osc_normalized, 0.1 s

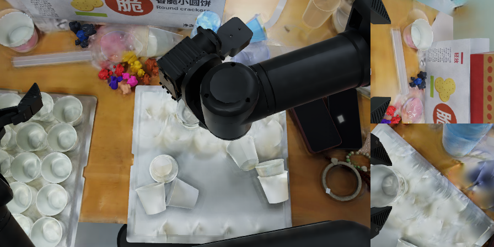R 361 -19 92, 0 0 -100, -86 -52 0, 67. L 476 344 135, 77 -23 -60, -27 -96 2, 108. Camera 159 34 798, 24 -4 -97, -18 -98 0

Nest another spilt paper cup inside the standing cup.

[-0.003, -0.004, -0.009, 0.000, 0.000, 0.000, -0.49, 0.000, 0.000, 0.000, 0.000, 0.000, 0.000, -1.00]
